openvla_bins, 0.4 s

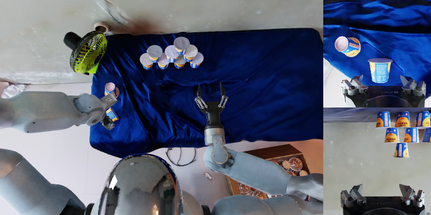R 193 -95 1083, -4 -96 29, -100 3 -2, 82. L -233 36 1149, 0 10 99, 55 83 -8, 86. Camera 1159, 0 -41 -91

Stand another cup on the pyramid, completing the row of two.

128 128 128 128 128 128 203 128 130 147 128 128 128 211
